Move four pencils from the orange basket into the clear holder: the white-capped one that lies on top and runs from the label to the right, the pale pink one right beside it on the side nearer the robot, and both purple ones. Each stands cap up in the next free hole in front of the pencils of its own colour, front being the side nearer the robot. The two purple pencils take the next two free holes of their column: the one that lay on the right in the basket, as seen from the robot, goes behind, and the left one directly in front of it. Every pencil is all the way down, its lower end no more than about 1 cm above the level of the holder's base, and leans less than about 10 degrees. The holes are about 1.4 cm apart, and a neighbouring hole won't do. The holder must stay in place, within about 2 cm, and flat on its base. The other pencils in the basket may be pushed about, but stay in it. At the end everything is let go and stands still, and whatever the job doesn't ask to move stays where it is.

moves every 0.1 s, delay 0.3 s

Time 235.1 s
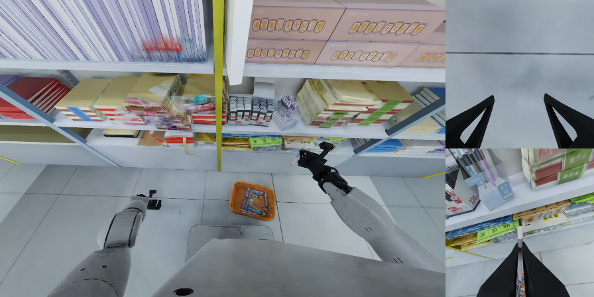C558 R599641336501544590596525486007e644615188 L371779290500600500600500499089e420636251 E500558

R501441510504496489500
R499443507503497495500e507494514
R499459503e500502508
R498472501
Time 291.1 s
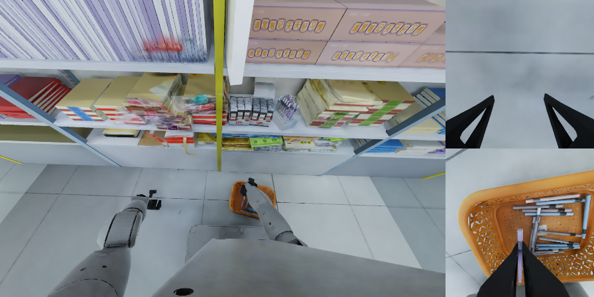C558 R547764312500600507592503462007e566651219 L371779290500600500600500498089e420636251 E500557

R502501499
R502502498
R501503498
R501502498
R501502498
R501502499
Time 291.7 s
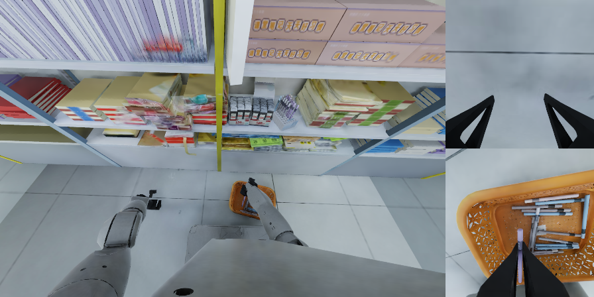C558 R547764312500600507592503462007e567651218 L371779290500600500600500498089e420636251 E500557

R501502498
R501502499
R500502499
R501502499
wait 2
R503494502503500500500
R506487503505500500500
R514475506511499500500
R519466508515499499500
R524460508518498498500
R524458508518498499500
R524456509519498499500
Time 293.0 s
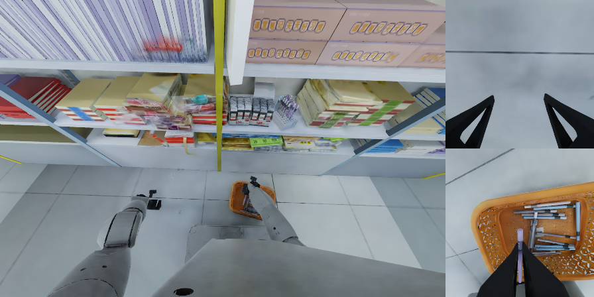C558 R550756315499598518592508463007e571651212 L371779291500600500600500498089e420636251 E500557

R523455510519498498500
R522455510519498498500
R522456510519498499500
R524454511519498498500
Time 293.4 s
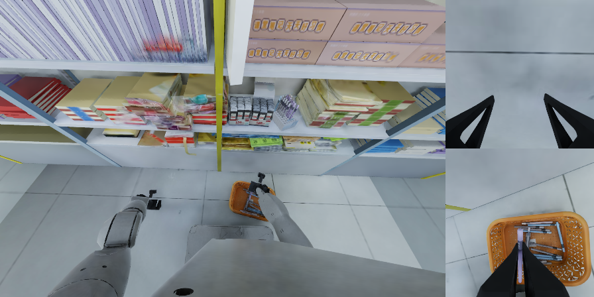C558 R559738320500590543593515468007e583649198 L371779291500600500600500498089e420636251 E500557

R525452511518498497500
R523448511516498497500
R522446510514497497500e519491484
R520444510512496496500e518492488
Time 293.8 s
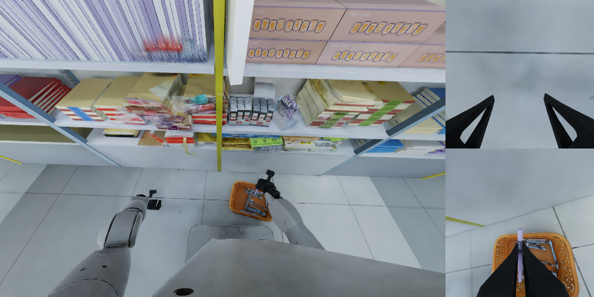C558 R568719325501575566595521475007e595646189 L371779291500600500600500498089e420636251 E500557

R518445508509497495500
R515445508507496495500
R515444509506496495500
R518443510507497494500
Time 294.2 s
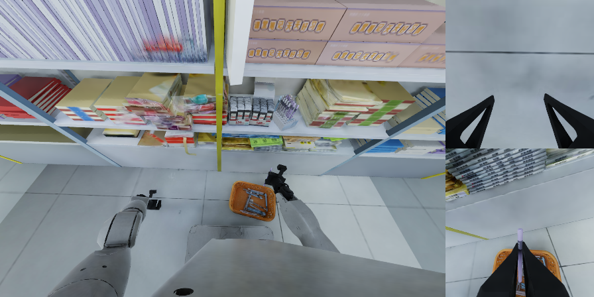C558 R577696330501561579596520482007e603642184 L371779291500600500600500498089e420636251 E500557

R517443509507497494500
R515445508506496495500
R516445508506496495500e516494503
R517444509506497494500e514495504
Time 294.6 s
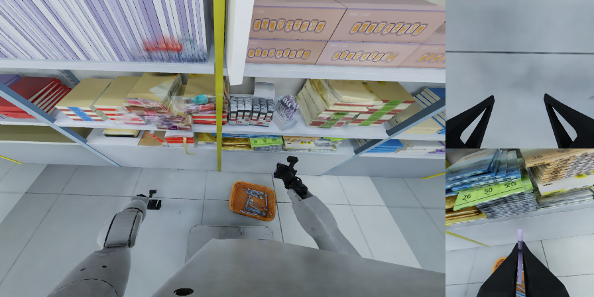C558 R583673334502554584598515489007e612638184 L371779291500600500600500498089e420636251 E500557

R515444508506497494500
R512444508506497495500
R515442510507497495500
R513439511507498495500
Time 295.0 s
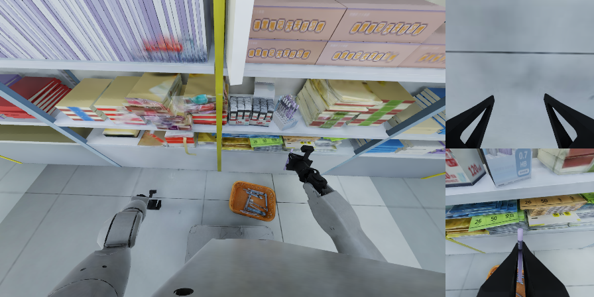C558 R591650337502547588600508494007e619634185 L371779291500600500600500498089e420636251 E500557

R508440508505498496500
R503441506504498498500
R501443506503499499500
R499456504
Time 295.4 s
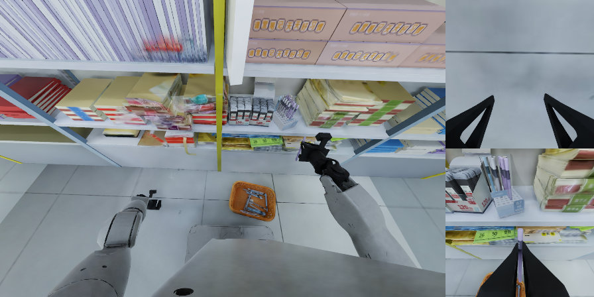C558 R596627340502540592600501498007e626631190 L371779291500600500600500498089e420636251 E500557

R498465504e514493519
R499483502e514492510
R500494501
hold
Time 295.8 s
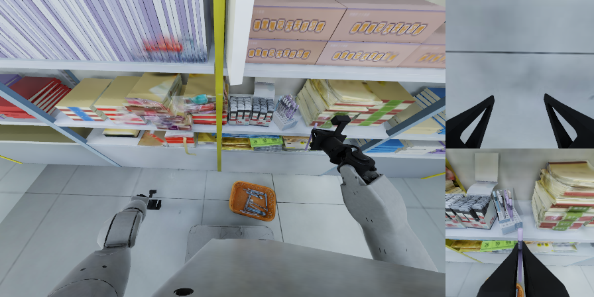C558 R597607342501538593600500498007e629631198 L371779291500600500600500498089e420636251 E500557

R498501500
hold
hold
hold
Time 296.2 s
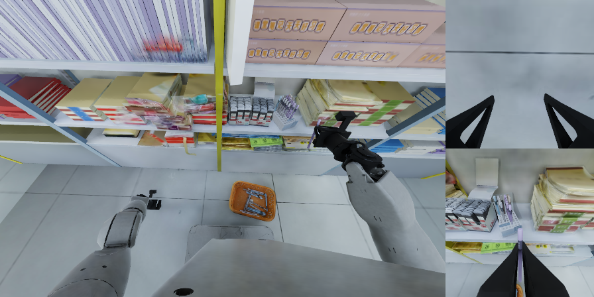C558 R598604342502538593600499498007e633629200 L371779291500600500600500498089e420636251 E500557

hold
R498496507504497500500
R497492514506495500500
R498487524508491500500
R500482532511489500500e529478520
R501479534512488501500e527479523
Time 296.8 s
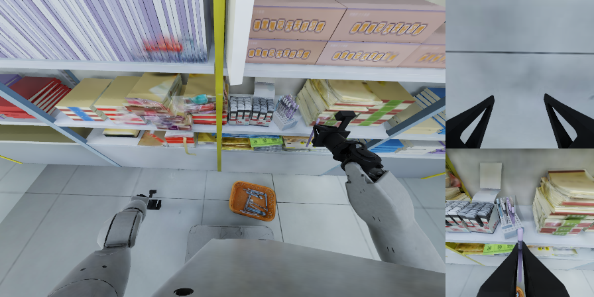C558 R596603344498534594600500502007e633628201 L371779291500600500600500498089e420636251 E500557

R500480534511488501500
R500480535512488501500
R498480535512488502500
R499484535512492503500
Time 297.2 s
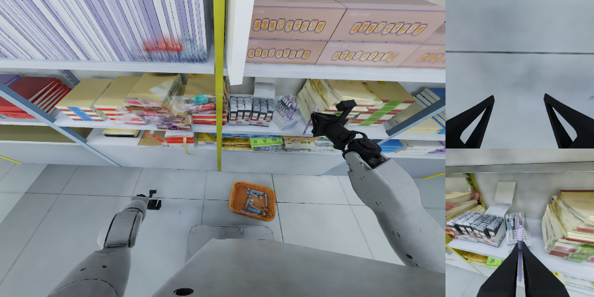C558 R594596354483522596599501517007e641622206 L371779291500600500600500498089e420636251 E500557

R498486534513496504500
R498493521508498503500
R498506512504499503500
R498516510503500502500
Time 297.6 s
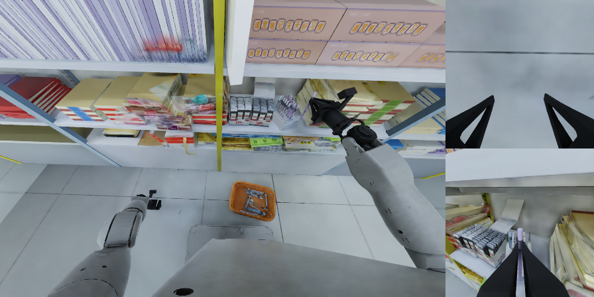C558 R592588369466502594594499534007e643619218 L371779291500600500600500498089e420636251 E500557

R499515507
R500515503e491509499
R501514501
R503514500
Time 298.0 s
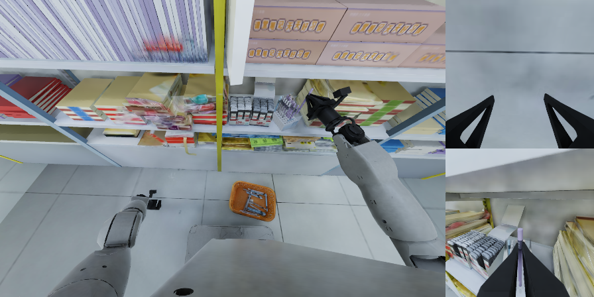C558 R591590374465495594594500535007e639622222 L371779291500600500600500498089e420636251 E500557

R502514500
R502512500
R501511500
R501512500
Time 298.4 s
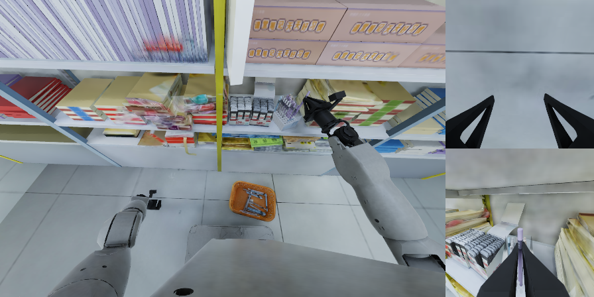C558 R591593375465493593594500535007e637624222 L371779291500600500600500498089e420636251 E500557

R501514500
R501513499
R501510499
R501508500
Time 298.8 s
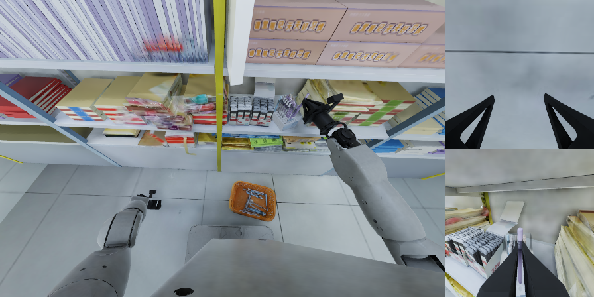C558 R591596375465493593594500535007e637625221 L371779291500600500600500498089e420636251 E500557

R501505500
R501504500
R501504500
R501504500
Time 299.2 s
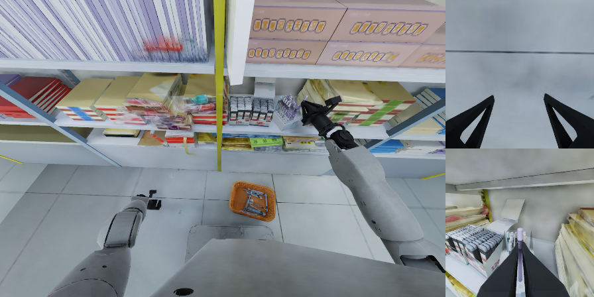C558 R591598375465494594594500535007e636625221 L371779291500600500600500498089e420636251 E500557

R501503500
R501503500
R500503500
R500503499
R500503500
R500503500
R500502500
R501502500
R501502500
R501502500
R500502500
R501505499
R501507498
R501509498
R502509498
R501508499
R501509499
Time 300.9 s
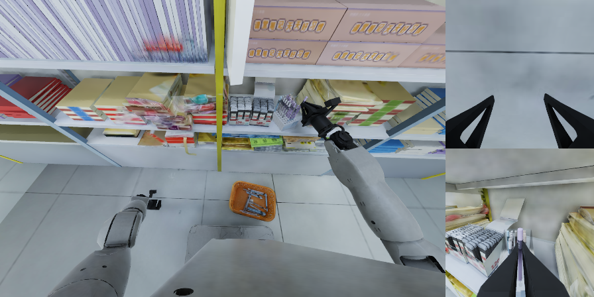C558 R591600374465494594594500535007e636626220 L371779291500600500600500498089e420636251 E500557

R500509500
R499509501
R499509502
R499508502
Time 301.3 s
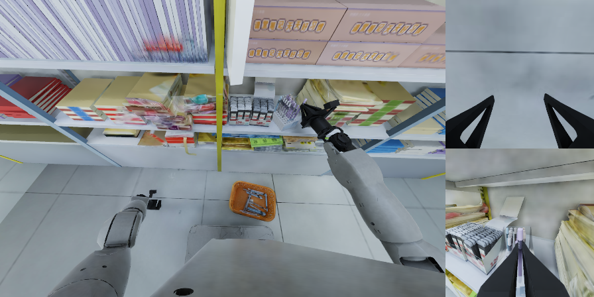C558 R592602374465494594594500535007e636626219 L371779291500600500600500498089e420636251 E500557

R500508501
R500508500
R501505500
R500503500
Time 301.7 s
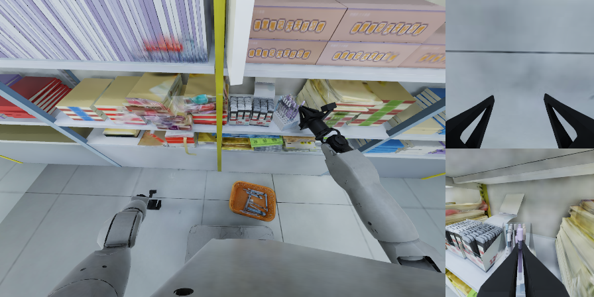C558 R591605374465494594594500535007e635626219 L371779291500600500600500498089e420636251 E500557

R499502499
R499502499
R500502499
R500502500
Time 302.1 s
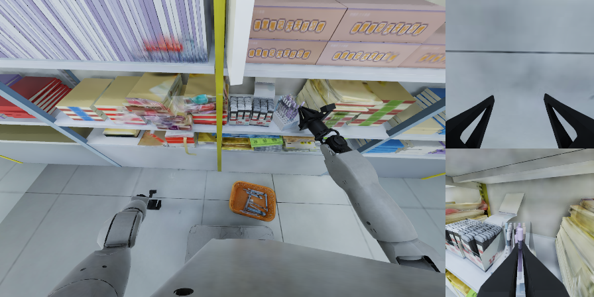C558 R592606374465494594594500535007e635627219 L371779291500600500600500498089e420636251 E500557

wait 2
R499507500
R499511500
R500513500
R500509499
R501507500
R500508500
R500510500
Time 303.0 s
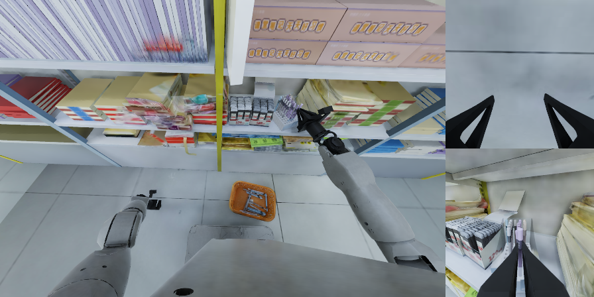C558 R591609374465494594594500535007e634627218 L371779291500600500600500498089e420636251 E500557

R500510500
R500509500
R501506500500500500514
R500503499500500500507
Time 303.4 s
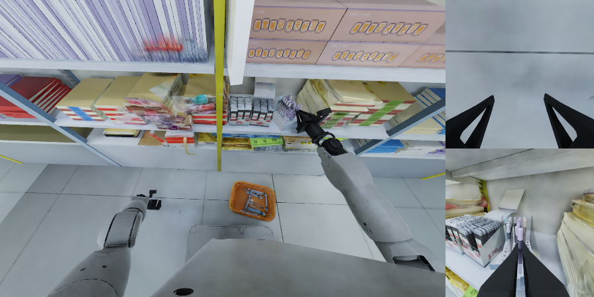C558 R591612374465494594594500535007e634628218 L371779291500600500600500498089e420636251 E500557

R500502499
hold
hold
hold
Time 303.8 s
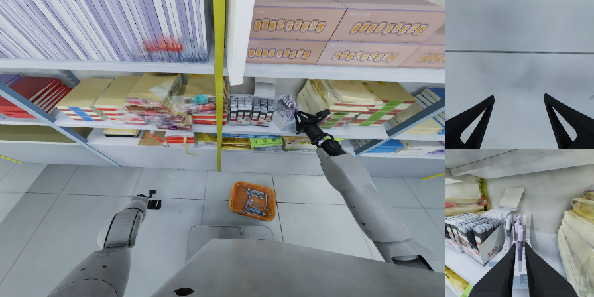C558 R591613374465494593594500535015e634628218 L371779291500600500600500498089e420636251 E500557

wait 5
R504500492
R507499484
R509499474
R511498471
R512496467497502499500
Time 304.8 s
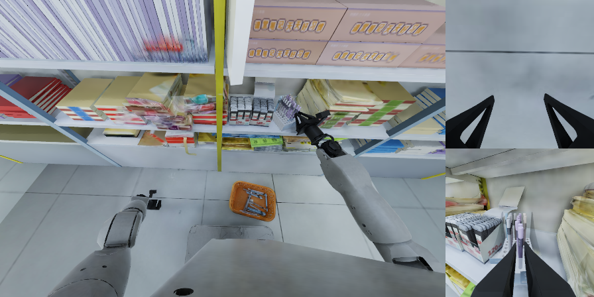C558 R592614373465494594594500535014e634628216 L371779290500600500600500498089e420636251 E500557

R511496466494504498500
R505498474495503498500
R502498479492506497500e503496481
R504496481488510497500
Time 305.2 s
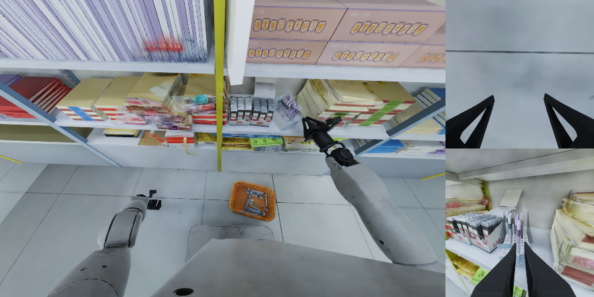C558 R597611361468496595595500532014e638624205 L371779291500600500600500498089e420636251 E500557

R502489479488510498500
R499492481488509498500
R499496489493506499500
R499495491494505500500
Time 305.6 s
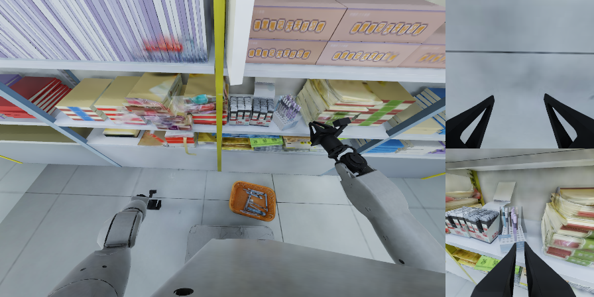C558 R600609353479510597598499521014e641621197 L371779291500600500600500498089e420636251 E500557

R501497490492506500500
R502494491493506499500
R498494493496504500500
R500495495496503500500
